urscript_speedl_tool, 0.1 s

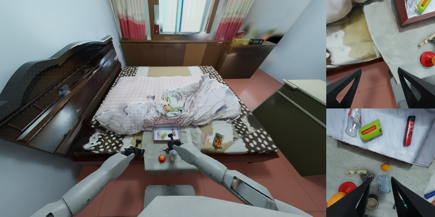R 78 915 324, -14 93 35, 94 1 34, 49. L -228 885 256, 10 93 36, 97 0 -26, 89. Base. Camera 991, -1 75 66, 100 1 0

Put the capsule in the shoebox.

speedl(in_tool([0.015, 0.035, 0.019, 0.00, 0.00, 0.00]), a=5) # right
rq_move(118) # right
speedl(in_tool([0.000, 0.000, 0.000, 0.00, 0.00, 0.00]), a=5) # left
rq_move(0) # left
set_base([0.000, 0.000, 0.00])
